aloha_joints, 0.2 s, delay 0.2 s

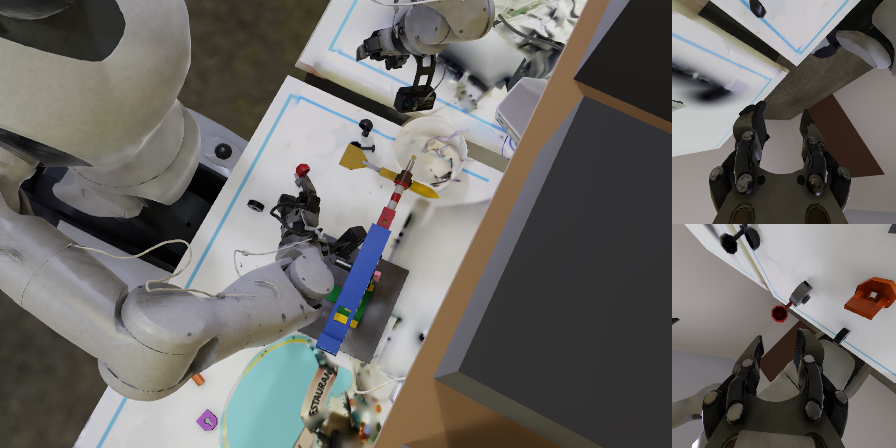R joints 8 -80 -57 -80 104 -9 43, 275 71 107, -40 77 -49, -33 -62 -71, 42. L joints -50 -75 88 -95 -49 -41 -59, 301 324 241, -49 8 -87, -68 -66 32, 44. Camera 508 -254 1199, -13 26 -96, 90 44 0
[-0.873, -1.313, 1.531, -1.650, -0.855, -0.715, -1.022, 0.37, 0.132, -1.399, -0.986, -1.399, 1.815, -0.158, 0.755, 0.35]

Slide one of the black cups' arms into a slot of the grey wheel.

[-0.755, -1.281, 1.538, -1.533, -1.132, -0.584, -1.180, 0.36, 0.132, -1.399, -0.986, -1.399, 1.815, -0.158, 0.755, 0.36]
